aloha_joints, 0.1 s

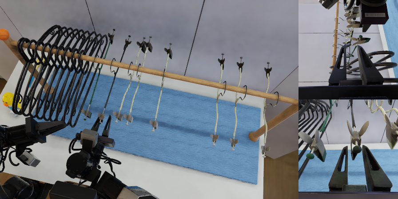R joints 73 114 -73 -38 -72 4, 280 38 249, 100 0 -1, 0 -100 -1, 26. L joints -14 64 -35 -28 -49 90, 213 150 293, 47 -88 1, 0 0 -100, 21. Camera 51 -167 982, 41 10 -91, 24 -97 0
[-0.237, 1.112, -0.614, -0.489, -0.855, 1.572, 0.22, 1.266, 1.992, -1.268, -0.670, -1.253, 0.066, 0.27]

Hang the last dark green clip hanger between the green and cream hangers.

[-0.237, 1.112, -0.614, -0.489, -0.855, 1.572, 0.22, 1.281, 2.020, -1.174, -0.779, -1.268, 0.071, 0.27]
